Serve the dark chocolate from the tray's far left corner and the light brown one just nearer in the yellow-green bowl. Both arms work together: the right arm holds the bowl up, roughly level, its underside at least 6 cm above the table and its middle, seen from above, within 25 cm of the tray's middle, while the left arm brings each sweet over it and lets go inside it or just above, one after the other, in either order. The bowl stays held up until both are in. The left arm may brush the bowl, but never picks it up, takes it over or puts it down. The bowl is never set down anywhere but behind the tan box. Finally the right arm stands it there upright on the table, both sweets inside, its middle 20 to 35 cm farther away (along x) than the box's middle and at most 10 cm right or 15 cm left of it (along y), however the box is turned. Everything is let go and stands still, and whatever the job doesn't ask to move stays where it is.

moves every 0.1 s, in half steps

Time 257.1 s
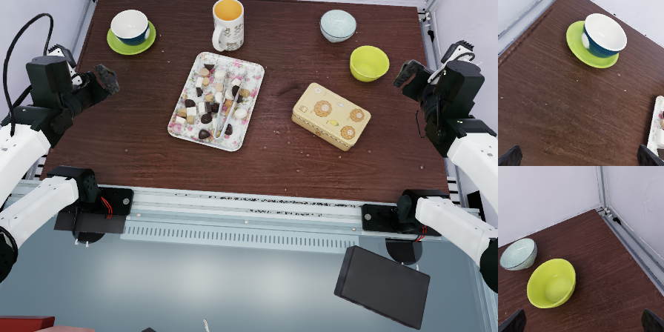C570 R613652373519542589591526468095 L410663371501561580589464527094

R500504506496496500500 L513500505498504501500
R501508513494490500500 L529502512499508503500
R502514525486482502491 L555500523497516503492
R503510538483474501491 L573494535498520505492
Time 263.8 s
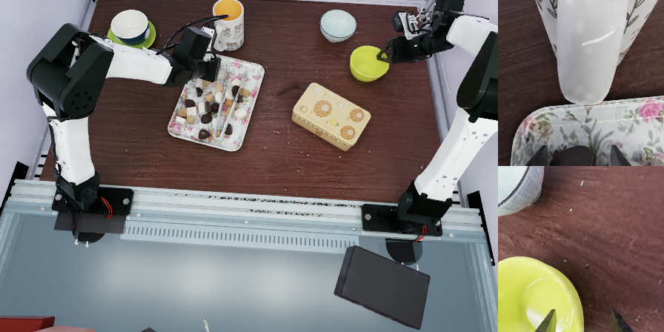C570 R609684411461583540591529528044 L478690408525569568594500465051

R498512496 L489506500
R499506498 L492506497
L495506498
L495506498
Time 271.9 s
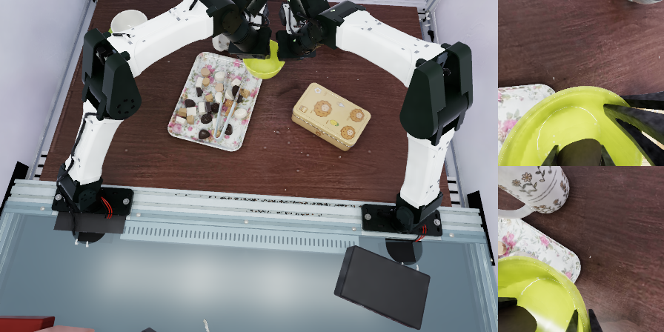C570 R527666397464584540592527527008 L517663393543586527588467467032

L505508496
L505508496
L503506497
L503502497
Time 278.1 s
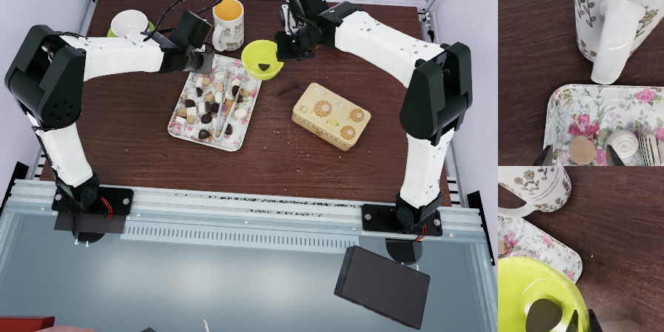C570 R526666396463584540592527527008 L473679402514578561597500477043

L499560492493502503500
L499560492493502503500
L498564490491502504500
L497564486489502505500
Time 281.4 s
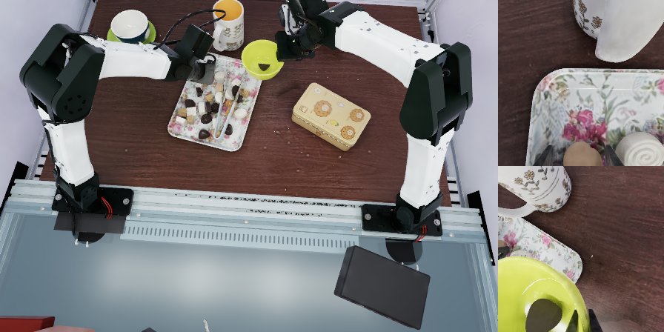C570 R526666396463584540592527527008 L473690401513580558597501476041

L501496502500500500492
L501498502500500500492
L501496502500500500492
L501496502500500500492
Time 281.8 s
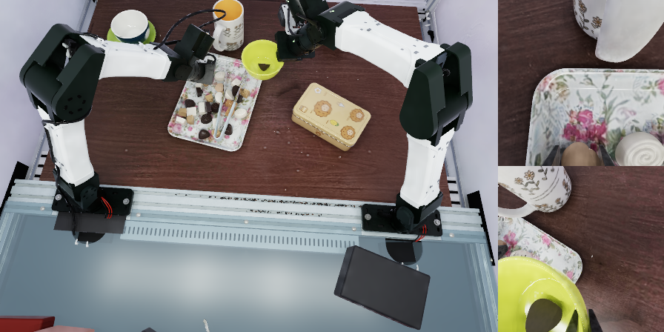C570 R526666396463584540592527527008 L473690401513580558597501476030

L503496501500500500492
L502498499500500500492
L500498500500500500492
L497500499500500500495
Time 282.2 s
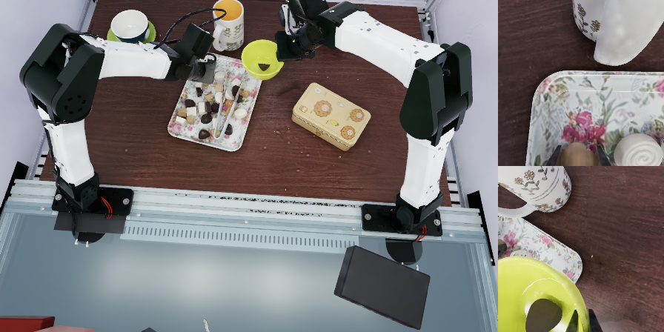C570 R526666396463584540592527527008 L473690402513580559597501476027

L497500499500500500495
L500490500500500500506
L500480500
L503454503
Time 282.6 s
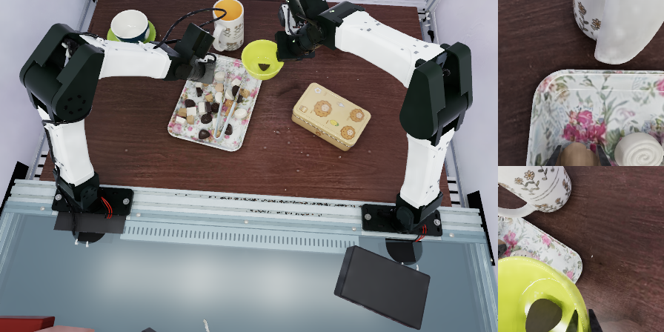C570 R526666396463584540592527527008 L473689401513581558597502476027

L507428506
L512394502495504493500
L516370496490506487500
L524356484482508483500
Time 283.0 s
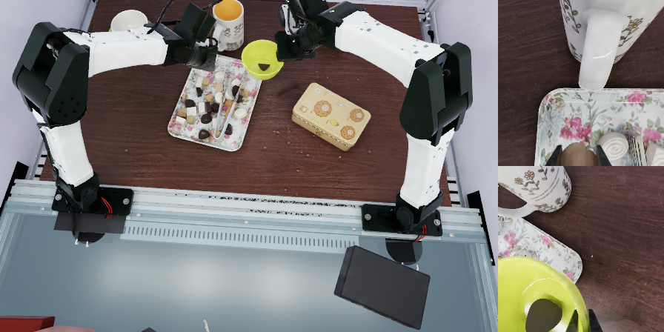C570 R526666396463584540592527527008 L477675404517580557597498474027

L524358475475510482500
L545384462466512481500
L566410451459512480500
L579456446459512484500
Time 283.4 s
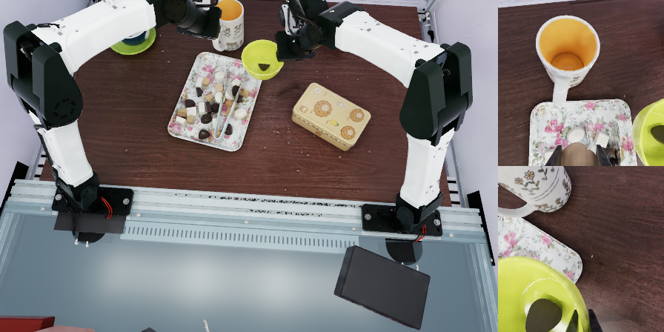C570 R526666396463584540592527527008 L486649404531580552594484470027

L585506444459510489500
L587546438456512494500
L559550448465506499500
L561536460472506494500
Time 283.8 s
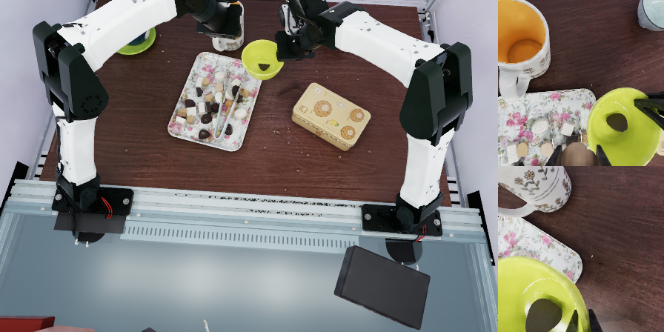C570 R526666396463584540592527527008 L498650398536585538591476467027

L566528466475504491500
L577524471475506486500
L575542471478504489500
L559556469481504495500
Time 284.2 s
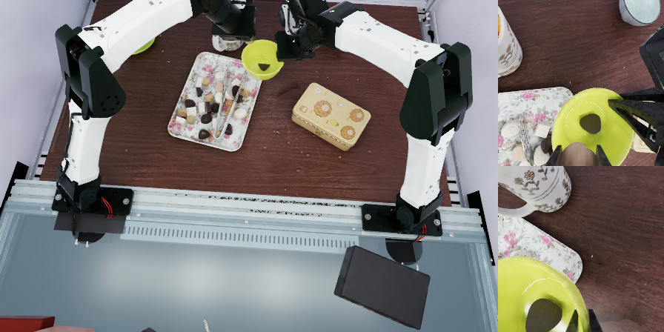C570 R526666396463584540592527527008 L508651396542585531589469466027

L545556473484502498500
L538544482488500498500
L532538489492500497500
L530532494
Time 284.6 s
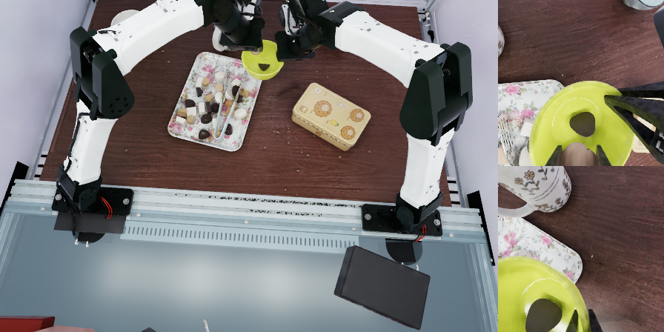C570 R526666396463584540592527527008 L512657393541587527589468467027

L526532496
L526534496
L524540495
L521546493
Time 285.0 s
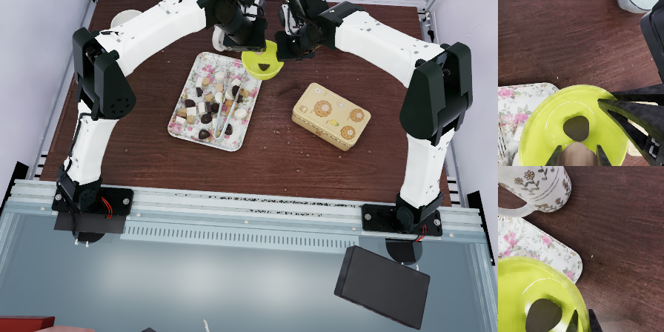C570 R526666396463584540592527527008 L514657393543586528588466467027

L519550492
L514550492494500502500
L512546493494500502514
L510540494494500502513
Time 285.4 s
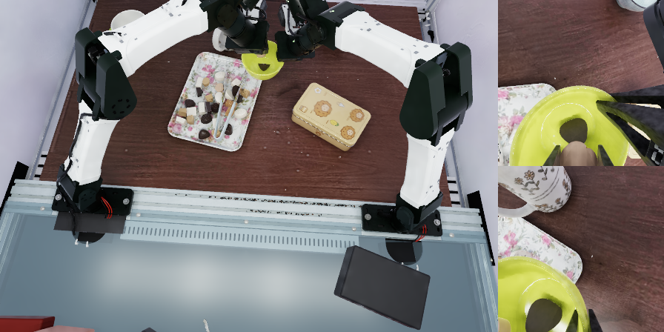C570 R526666396463584540592527527008 L515658393544586528588466467035

L508538494494498502510
L507538495494498502500
L507538495494498502500
L506536493494500502500
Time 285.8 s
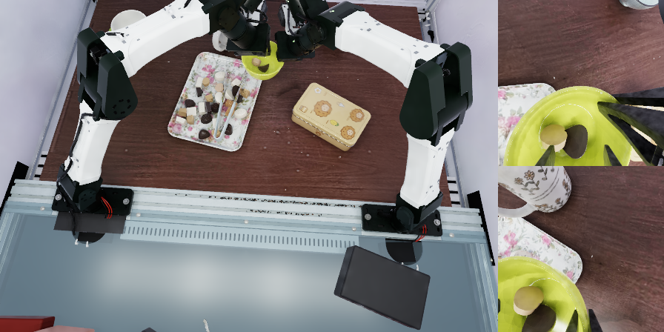C570 R526666396463584540592527527008 L516661393543586527588466468040

L505524496
L502508499
L502496499
L502492499
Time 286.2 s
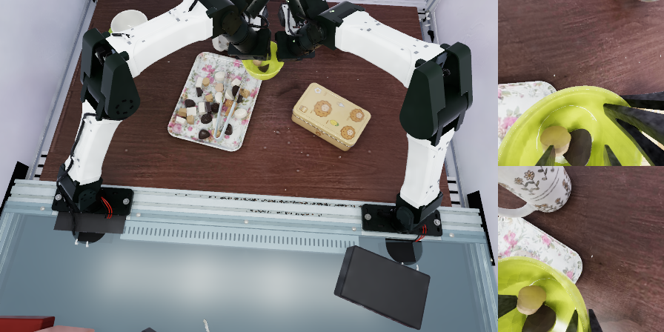C570 R526666396463584540592527527008 L516664392542587526589467468040

L499494498
L499494498
L499494498
L499494498
L497494499
L497494499
L497494499
L497496499
L497496499
L497496499
L498494501
L498494501
L498494501
L498494501
L498494501
L500494500
L500494500
L500494500
L500494500
L500494500
L500494500
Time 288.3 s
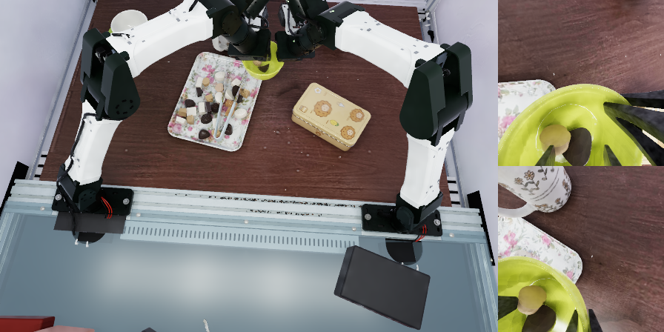C570 R526666396464584540592527527008 L516664392542587526589466468040

L501494502
L501494502
L496478500
L491460499
L476434495
L467412492
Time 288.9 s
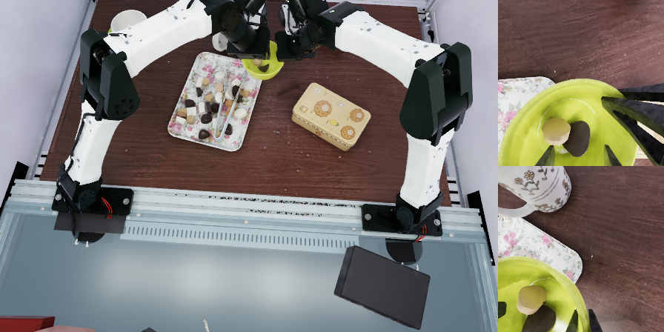C570 R526666396464584540592527527008 L515661391542587525589467469040

L463416489
R504502505500504500500 L442432489506500498519
R510502509500508500500 L424458488506502500519
R514504514500510500500 L411480483505502502512
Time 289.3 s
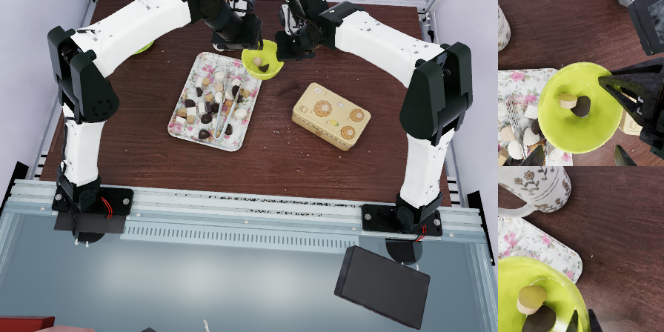C570 R526666396464584540592527527008 L506649387542587526589466469058

R524506522500518500500 L412486486508504499516
R536508531500526500500 L420488494511504495516
R543510536500532500500 L423492493511504495510
R550514542499538498500 L424490494513506495513
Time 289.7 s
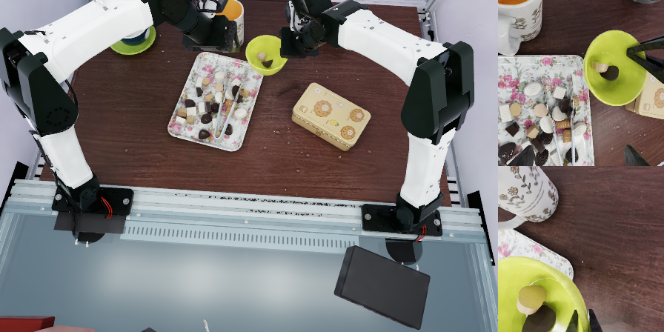C570 R530665399466584543594528520008 L492646384542586528589467468073

R553518545499540498500 L424490494514506497513
R546520539499536498500 L440494496512506497508
R551524546499540498500 L454500499510506498507
R555528551499544498500 L463504500507506497506
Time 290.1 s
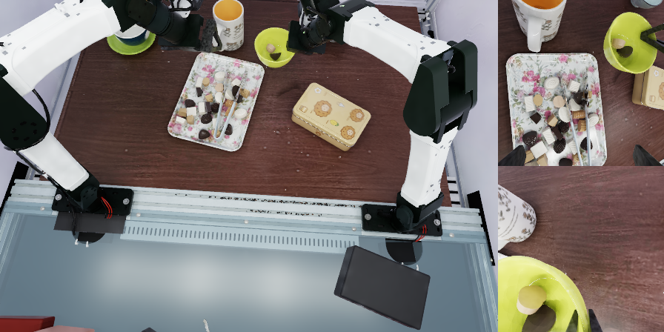C570 R537665404474584548596528503008 L480642382544583533588467466090

R560532557499550498500 L472514501504506498506
R565538564498554496500 L477514503
R561542564498556496500 L492512506
R558544558498556496500 L499514507
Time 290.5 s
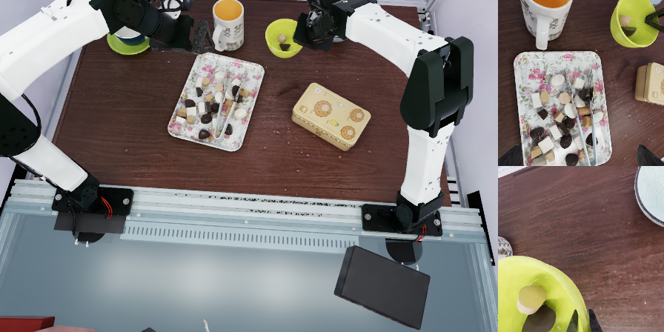C570 R545668412485583554594529482008 L476641381545583534587467464093

R554554547497548497500 L501518508
R551560540496540495500 L501518508
R546568533496528495500 L501518508
R536568531498518494500 L501518508
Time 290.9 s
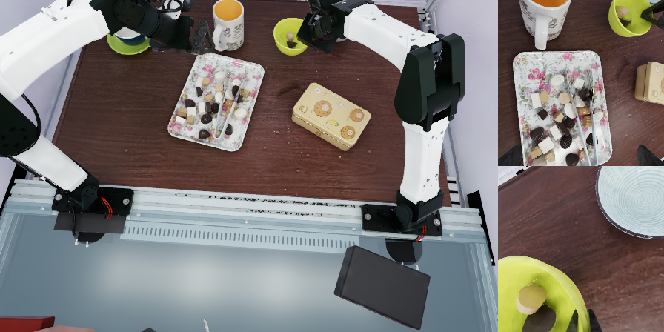C570 R551673417494584554590528466008 L476642381545583533587467464093

R528562527500512496500 L501514508
R522556521498508496500 L503510507
R521562513496506495500 L502508506
R518566508495506493500 L503510503
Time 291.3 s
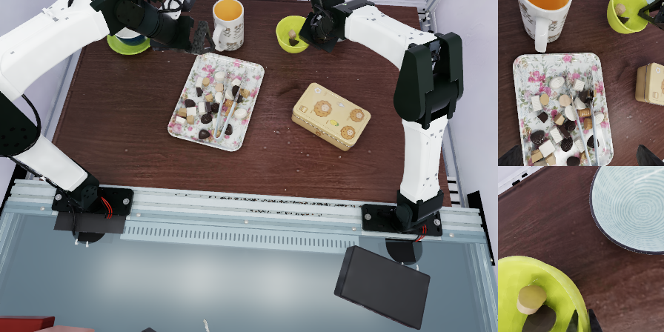C570 R553675420494582556589530465008 L476642382546582534587467463093

R517568504493506494500 L501510502
R516568502493504492500 L500510500
R515564505493504494500 L500510500
R517564504493504494500 L500508500
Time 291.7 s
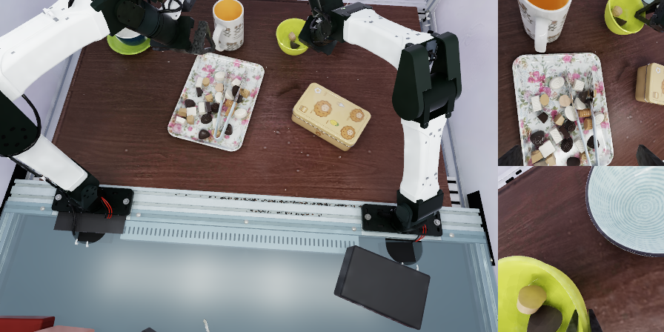C570 R553678420494582556589530465008 L476643382546582534587467463093

R519566503493504494500 L500508500
R515562500493504492500 L500506500
R514556498493504492500
R513550499493504492500
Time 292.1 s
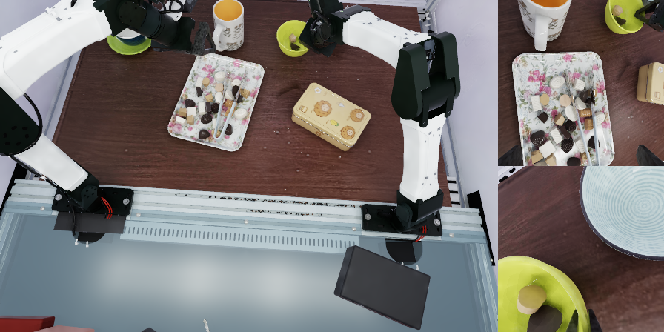C570 R553680421495583556588530464008 L476644382546582533587467463093

R513546499493502494500
R512546497493502494500
R512546497493502494500
R512544497493504494500
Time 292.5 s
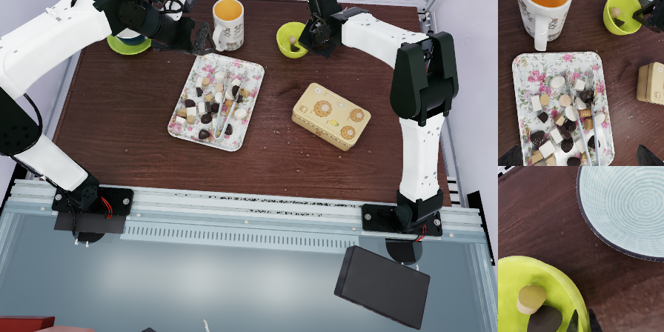C570 R554684421495583555589529464008 L476644382546582533587467463093

R512532497495504493500
R508512499
R507508497
R506508498
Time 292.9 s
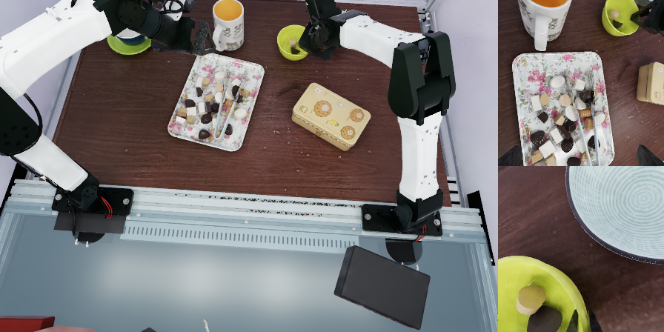C570 R554685421497583555588528463008 L476644382546582533587467463093

R505508496
R505508496
R505508496
R504508494
R502508495
R502508495
R502508495
R502506495
R502506495
R502506495
R503506497
R503506497
R503506497
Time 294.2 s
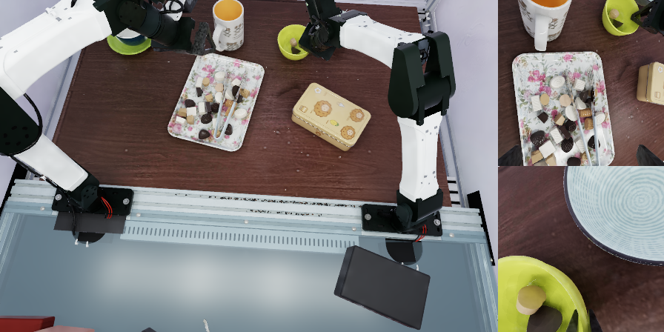C570 R555685421497583555588528462008 L476644382546582533587467463093

R502506495497500499532
R502506495497500499532
R498500496498498501523
R491480504502496506500
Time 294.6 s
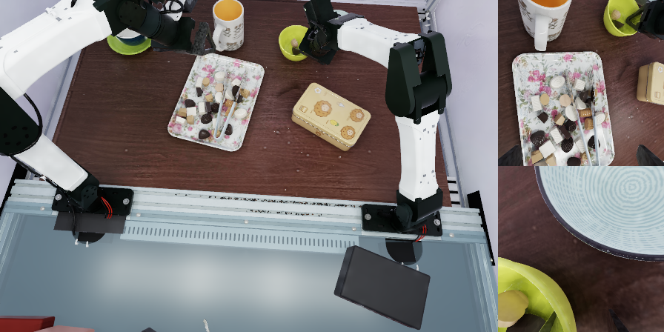C570 R556690419501585552589523460039 L476644382546582533587467463093

R490472506505496507500
R490472506505496507500
R488474507505496507500
R488458503505496507500
R488442498505496507500
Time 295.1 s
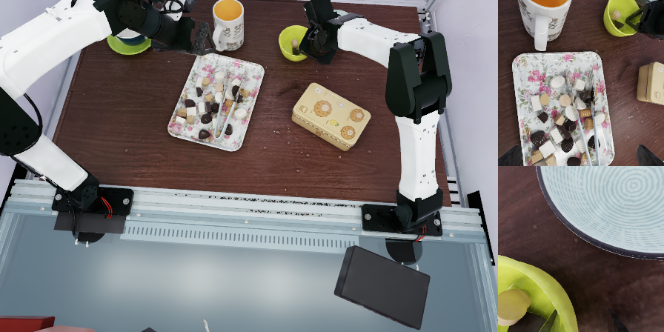C570 R556689419501586552589523461039 L476644382546582533587467463093

R491416489507498506500
R491392482507498506500
R498376464507498506525
R505372448506500504525
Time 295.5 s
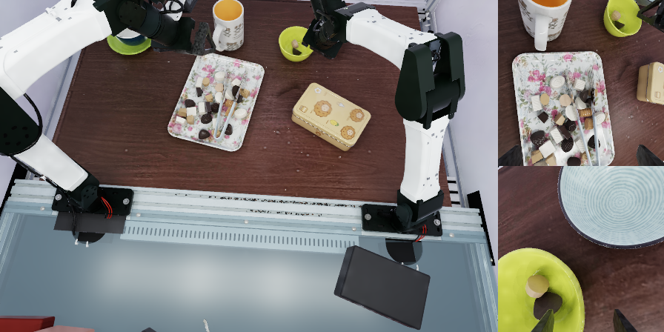C570 R557679417500585552589524461049 L476644382546582533587467463093

R505382439503500503534
R508402430501500502520
R505438439496500500520
R507464448495502498509
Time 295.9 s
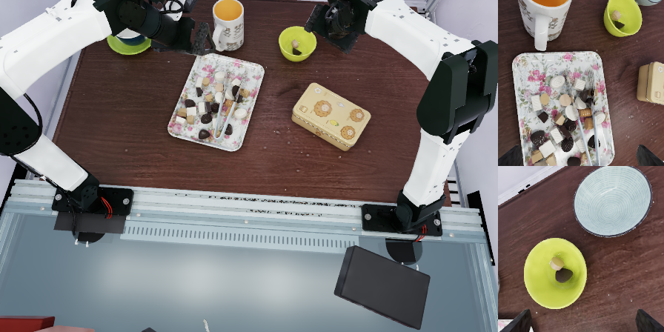C570 R558660409497583556589527463088 L476644382546583533587467463093

R505482464495502498509
R504488472
R501490480
R499490487
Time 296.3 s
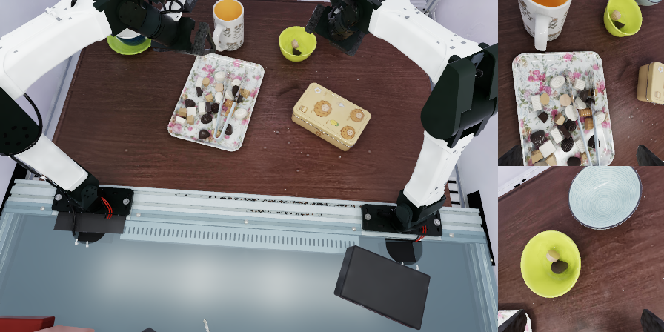C570 R559658405498584553589525463094 L476644382546583533587467463093

R498492490
R497494493
R497494493
R497492497
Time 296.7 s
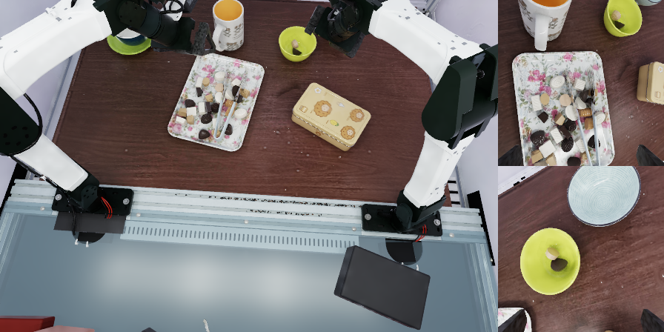C570 R559658404498585553589526463094 L476644382546583533587467463093

R500492500
R503496501
hold
hold
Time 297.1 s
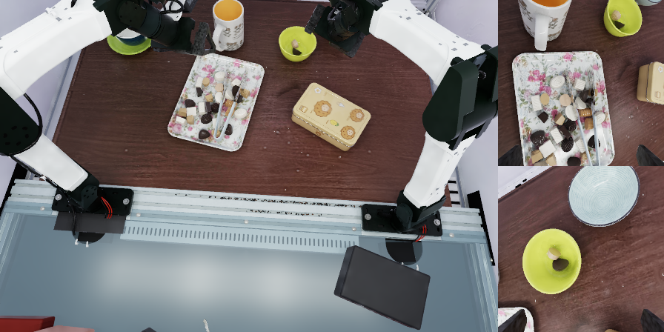C570 R559657404498584554589526462094 L476644382546583533587467463093

hold
hold
hold
hold
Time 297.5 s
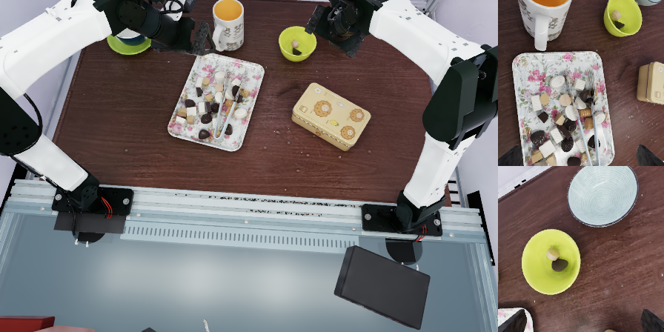C570 R559657404499584554589526462094 L476644382546583533587467463093

hold
hold
hold
hold
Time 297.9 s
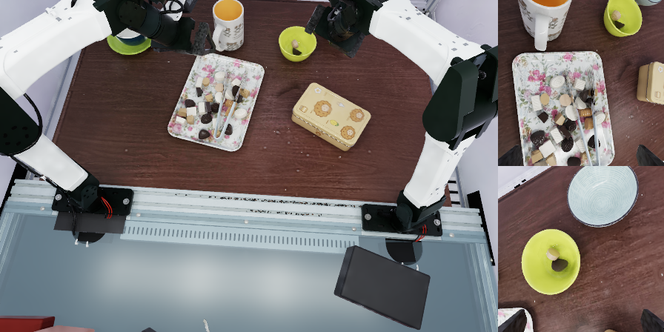C570 R559657404499584554589526462094 L476644382546583533587467463093

hold
hold
hold
hold
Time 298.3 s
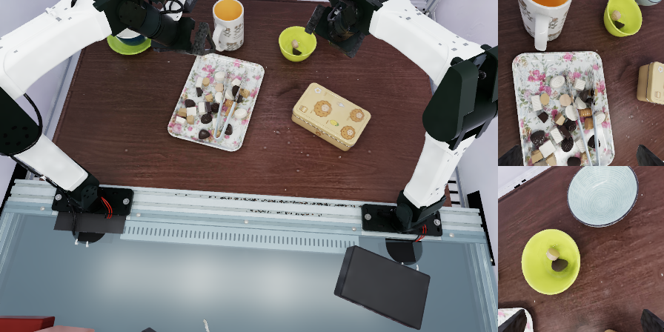C570 R559657404499584554589526462094 L476644382546583533587467463093

done
